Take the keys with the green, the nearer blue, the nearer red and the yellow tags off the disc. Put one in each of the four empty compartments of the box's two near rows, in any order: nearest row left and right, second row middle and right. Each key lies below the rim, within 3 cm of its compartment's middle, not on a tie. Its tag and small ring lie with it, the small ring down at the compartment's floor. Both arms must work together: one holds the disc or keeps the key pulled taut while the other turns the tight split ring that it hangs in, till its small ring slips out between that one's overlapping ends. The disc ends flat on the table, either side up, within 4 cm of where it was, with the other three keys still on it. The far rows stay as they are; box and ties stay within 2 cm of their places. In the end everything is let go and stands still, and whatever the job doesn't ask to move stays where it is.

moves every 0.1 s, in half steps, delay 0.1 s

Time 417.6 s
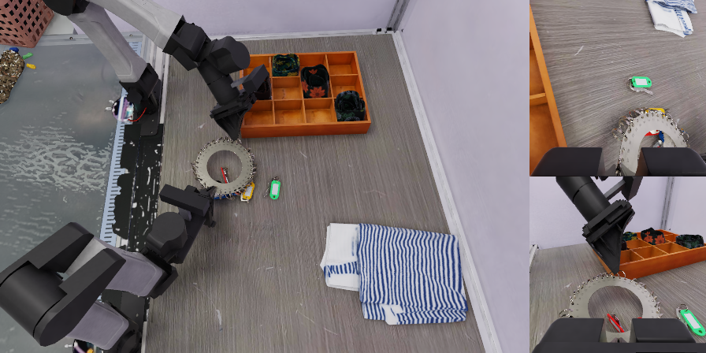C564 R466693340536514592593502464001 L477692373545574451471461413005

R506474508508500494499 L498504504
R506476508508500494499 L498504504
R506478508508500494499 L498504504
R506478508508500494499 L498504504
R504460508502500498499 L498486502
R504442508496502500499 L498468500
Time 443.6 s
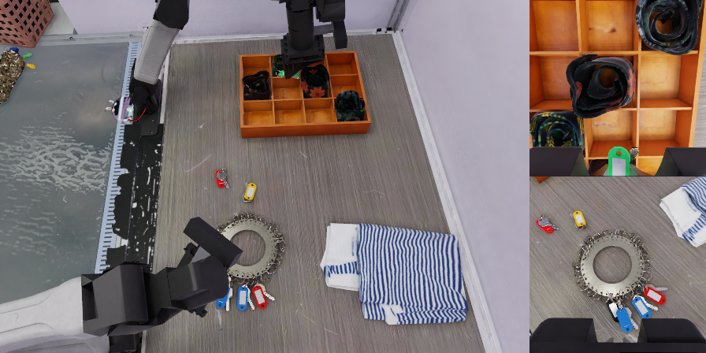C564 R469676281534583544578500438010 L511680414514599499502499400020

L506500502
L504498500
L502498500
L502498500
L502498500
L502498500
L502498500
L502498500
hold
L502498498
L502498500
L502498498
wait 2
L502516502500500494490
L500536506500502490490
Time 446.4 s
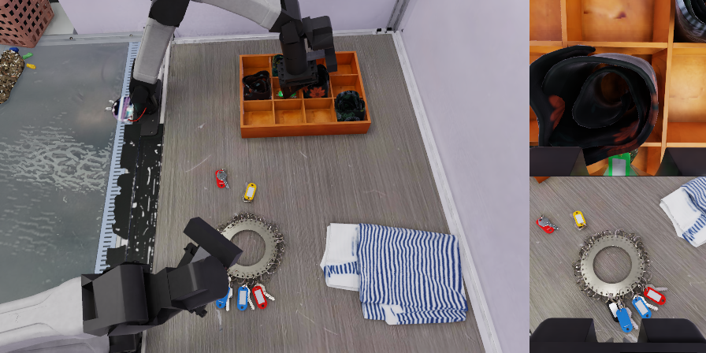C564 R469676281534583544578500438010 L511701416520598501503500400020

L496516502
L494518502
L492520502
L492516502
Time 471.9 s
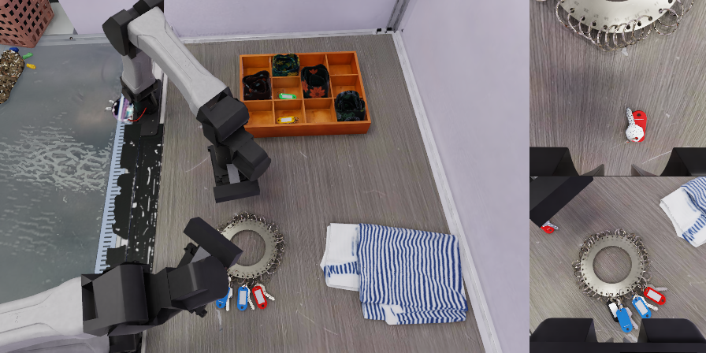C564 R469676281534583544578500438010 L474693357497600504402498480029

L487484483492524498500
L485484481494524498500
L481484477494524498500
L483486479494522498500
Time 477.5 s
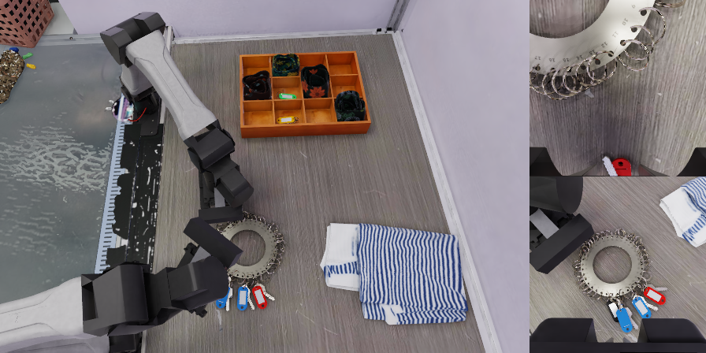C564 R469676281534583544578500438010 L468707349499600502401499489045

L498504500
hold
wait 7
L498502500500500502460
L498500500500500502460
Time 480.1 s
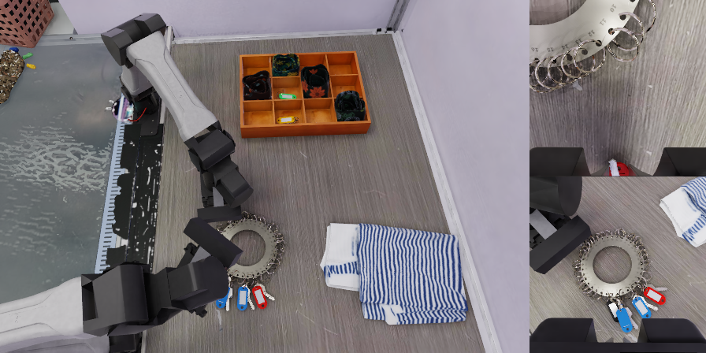C564 R469676281534583544578500438010 L466705351494600505401495488018

L522456497494502490490
L522458495492502490490
L524458495493502488490
L524458493493502488490
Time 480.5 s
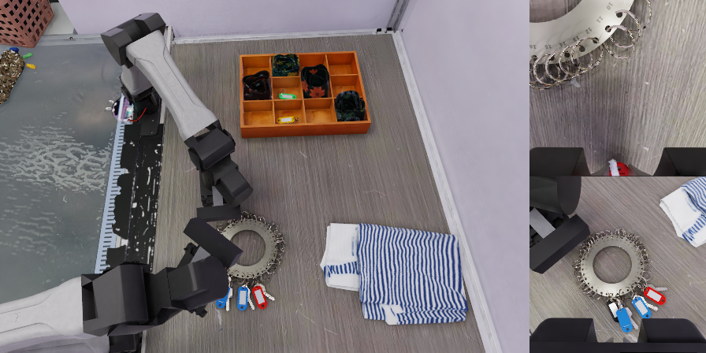C564 R469676281534583544578500438010 L465705351493600505401494488018

L526458493493502488490
L526458493493502488490
L526458493493502488490
L526458493493502488490
L526460493493502488490
L524464495493502488490
L516476499496502490490
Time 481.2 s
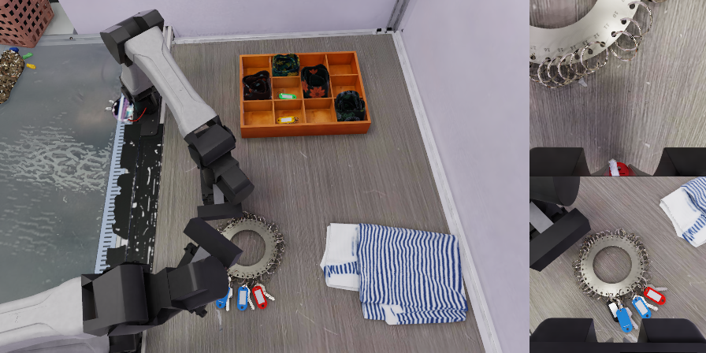C564 R469676281534583544578500438010 L467702350495600503401495488018

L510488502500502494490
L508492502
L508492502
L508492502
L508492502
L508492502
L508494502
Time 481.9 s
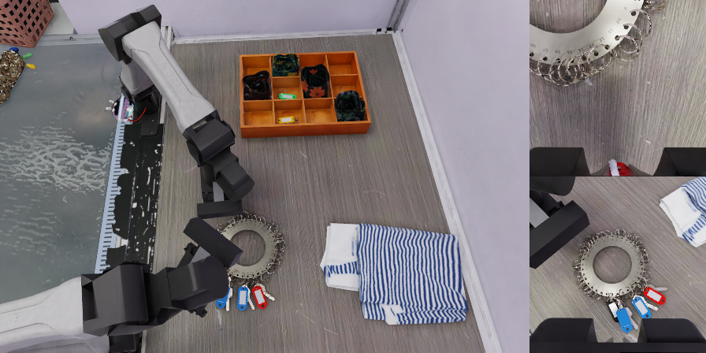C564 R469676281534583544578500438010 L467700350496600502401496488018

L508494500
L508494500
L506494500
L506494500
L511478527498484496490
L516462553498468496490
L519448575496452496490
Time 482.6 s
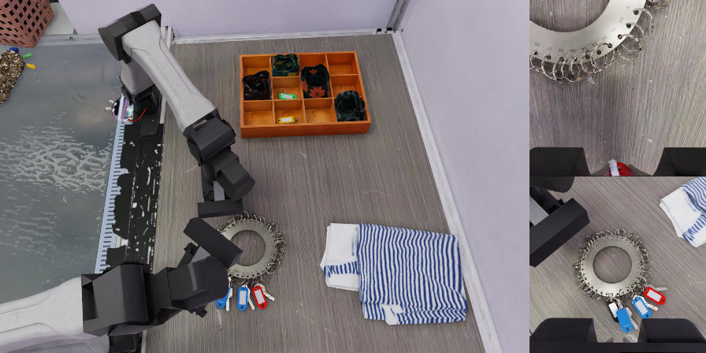C564 R469676281534583544578500438010 L468700350497600502401497488018

L512446587498446498490
L502458588500446502490
L496468588502448504490
L491484564502460504490
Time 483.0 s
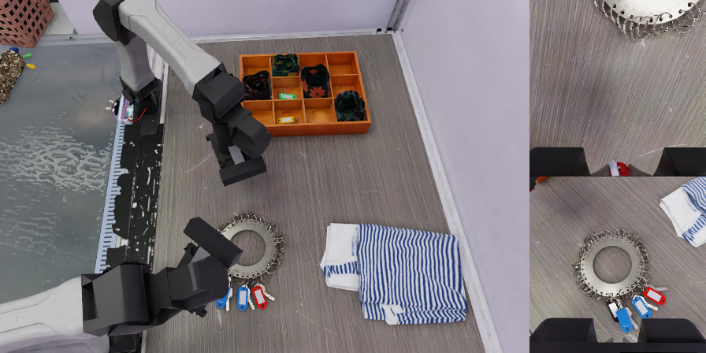C564 R469676281534583544578500438010 L473689364501600497408500461018

L493490566502462504490
L497494570502462502490
L497496566502466502490
L503494574500462500490
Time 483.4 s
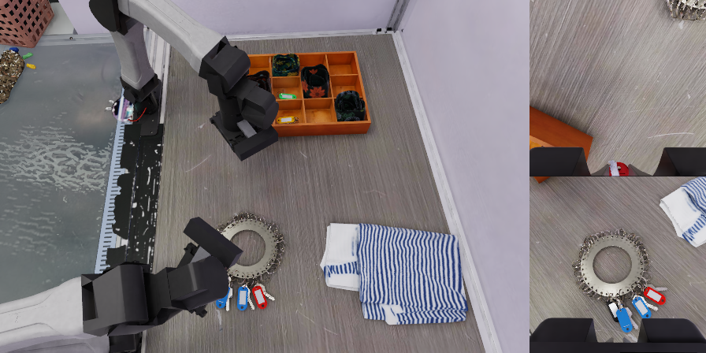C564 R469676281534583544578500438010 L475686374502600497417500444018

L504492576498460500490
L501496568498464500490
L503494570498462500490
L503494570498462500490
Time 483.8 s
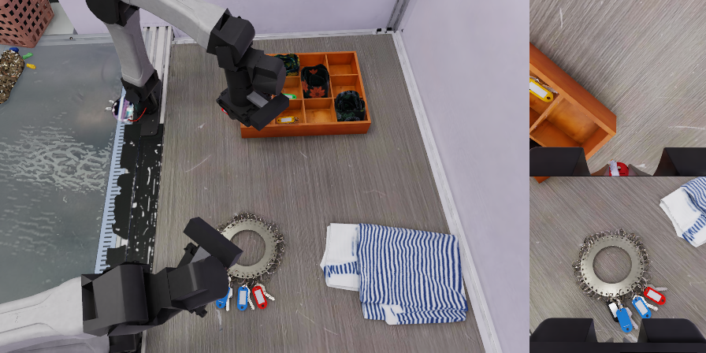C564 R469676281534583544578500438010 L477683387506600496430501428018

L501498562500466502490
L503496570498464502490
L503496572498464502490
L501494562498466500490
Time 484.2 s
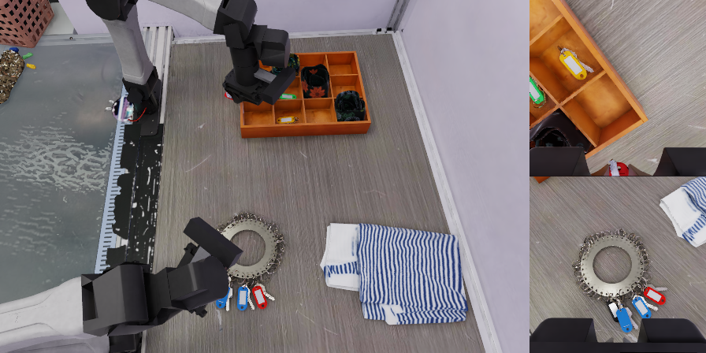C564 R469676281534583544578500438010 L479682396508600496443501418018

L505490564496464498490
L509486564496464498490
L509486556496468498490
L515486563494464496490
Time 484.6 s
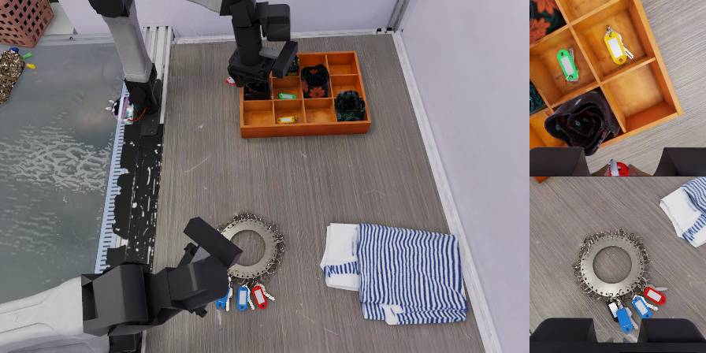C564 R469676281534583544578500438010 L481680410509600497461501408018

L517490565494464496490
L514494551494470498490
L520506545496474500490
L524518535496478502490
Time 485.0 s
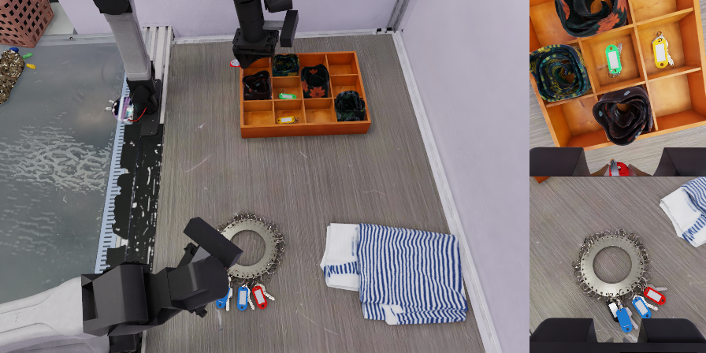C564 R469676281534583544578500438010 L483676422515599499479502402018

L528526537494478502490
L534528544494478500490
L540524548496476496490
L546524546496478494490
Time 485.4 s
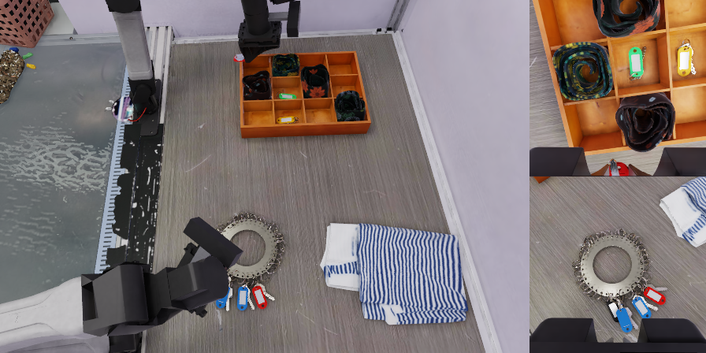C564 R469676281534583544578500438010 L486678429514599499489501401018

L544528542496480494490
L542534540496480494490
L531546523498486496490
L524554509498490496490
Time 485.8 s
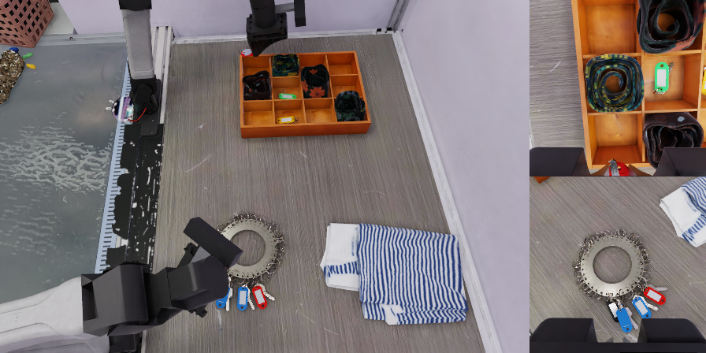C564 R469676281534583544578500438010 L490681436516599501499501400018

L516562499498494498490
L508570496
L508572496
L510572496
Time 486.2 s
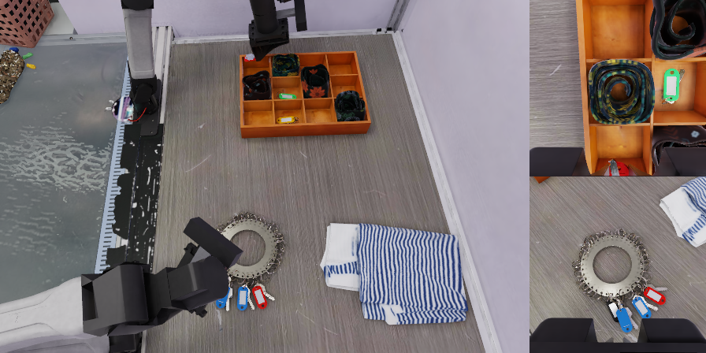C564 R469676281534583544578500438010 L492687437518598501500501400018

L510570496
L508564496
L508554496
L506550496
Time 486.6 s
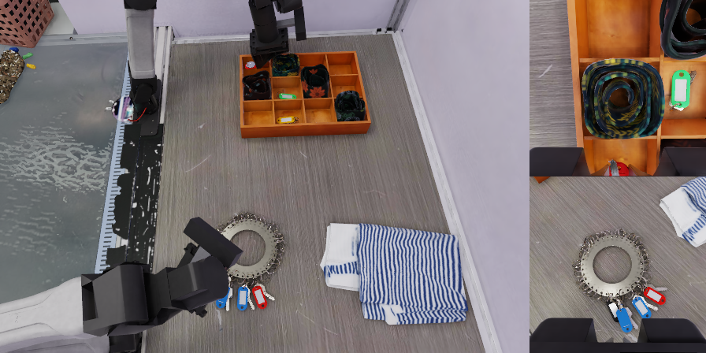C564 R469676281534583544578500438010 L492694437518598501501501400018

L504546496
L502546494
L500544494
L500546494496498504490
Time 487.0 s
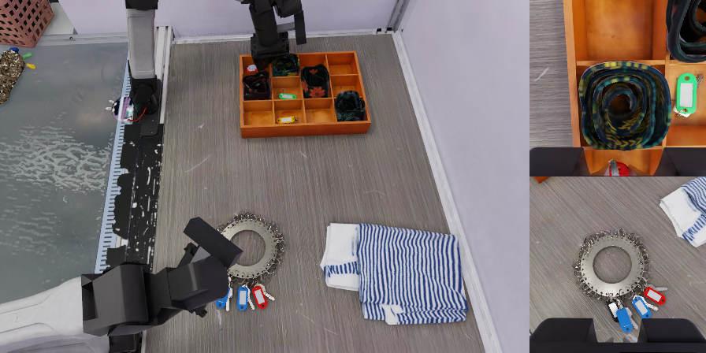C564 R469676281534583544578500438010 L493697437519598502501501400018

L498546494496498504490
L496540494496498504490
L496534494496498504490
L498528494496498504490
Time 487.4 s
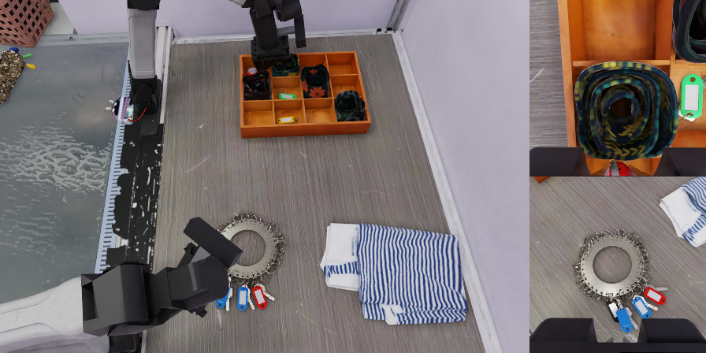C564 R469676281534583544578500438010 L493700437519598502501501400018

L498526494496498504490
L496528492496498506490
L496528492496498506490
L496526494496498506490
